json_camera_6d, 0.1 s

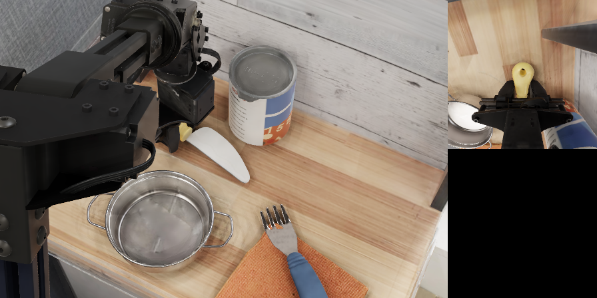R -47 -22 711, -4 52 85, 60 -67 44, 24. Camera 600, 0 -54 -84
{"arm": {"position": [-0.047, -0.022, 0.711], "rotation": [-0.800, -0.529, 0.284, 0.599, -0.671, 0.437], "gripper": 0.024}}

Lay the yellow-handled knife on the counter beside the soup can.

{"arm": {"position": [-0.044, -0.022, 0.713], "rotation": [-0.798, -0.529, 0.288, 0.601, -0.671, 0.434], "gripper": 0.000}}
